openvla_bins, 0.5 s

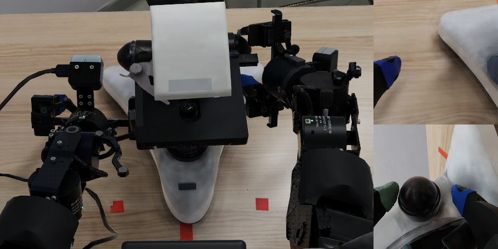R 85 -104 876, -40 -38 84, 2 91 42, 63. L -136 -35 908, 2 -37 93, 100 3 -1, 99. Camera 818, 0 -52 -85

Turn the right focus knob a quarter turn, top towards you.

141 130 126 121 125 125 166 123 129 120 128 127 127 255
